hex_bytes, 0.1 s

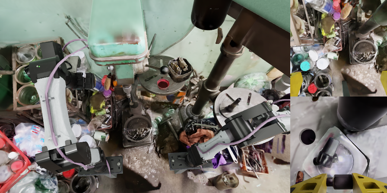R 573 767 315, 14 88 45, 95 0 -31, 29. L -278 555 403, -2 89 46, 100 -2 7, 94. Camera 1245, 0 85 52, 100 0 0

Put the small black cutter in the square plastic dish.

800800800800800800D1E800800800800800800000
